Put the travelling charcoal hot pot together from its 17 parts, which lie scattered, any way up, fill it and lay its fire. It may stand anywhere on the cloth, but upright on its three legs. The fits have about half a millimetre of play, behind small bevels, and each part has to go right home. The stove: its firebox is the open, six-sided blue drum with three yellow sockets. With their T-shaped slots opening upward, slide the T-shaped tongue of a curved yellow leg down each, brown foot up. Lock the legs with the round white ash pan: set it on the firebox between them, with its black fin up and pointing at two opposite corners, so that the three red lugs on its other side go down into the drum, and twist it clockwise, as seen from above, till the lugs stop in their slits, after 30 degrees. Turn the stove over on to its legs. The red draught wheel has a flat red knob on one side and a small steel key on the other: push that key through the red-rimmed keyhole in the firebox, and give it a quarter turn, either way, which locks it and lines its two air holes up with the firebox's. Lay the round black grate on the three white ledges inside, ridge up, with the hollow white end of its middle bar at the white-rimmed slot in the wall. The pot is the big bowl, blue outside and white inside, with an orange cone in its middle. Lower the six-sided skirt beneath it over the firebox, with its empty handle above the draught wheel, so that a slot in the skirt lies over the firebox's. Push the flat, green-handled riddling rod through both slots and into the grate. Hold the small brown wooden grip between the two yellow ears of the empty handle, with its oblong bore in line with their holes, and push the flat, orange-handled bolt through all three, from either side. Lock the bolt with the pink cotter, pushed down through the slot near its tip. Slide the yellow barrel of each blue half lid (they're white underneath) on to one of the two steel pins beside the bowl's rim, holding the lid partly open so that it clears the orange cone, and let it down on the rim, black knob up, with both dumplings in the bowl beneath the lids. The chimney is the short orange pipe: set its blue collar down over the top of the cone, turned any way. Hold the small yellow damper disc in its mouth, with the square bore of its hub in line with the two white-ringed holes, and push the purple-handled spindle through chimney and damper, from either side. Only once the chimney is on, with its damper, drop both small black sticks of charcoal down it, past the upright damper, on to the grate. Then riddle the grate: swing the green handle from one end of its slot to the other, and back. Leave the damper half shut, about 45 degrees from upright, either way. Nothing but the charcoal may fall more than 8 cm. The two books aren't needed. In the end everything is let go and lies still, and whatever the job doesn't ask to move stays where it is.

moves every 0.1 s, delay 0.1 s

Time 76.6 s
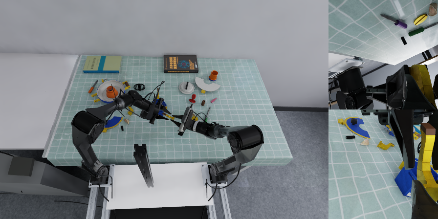C559 R511706362420532550538462584018 L508704362579561491539463584020

L500500500499500500488
L499500500499500500493
L499500500499500500493
L500500500499500500493
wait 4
R500500500500500500514
R500500500500500500514
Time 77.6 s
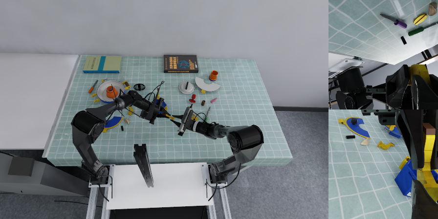C559 R511706362420532550538462584019 L508704362579561491539462584009

R500500500500500500512
L499498500
L499497500
L499497500
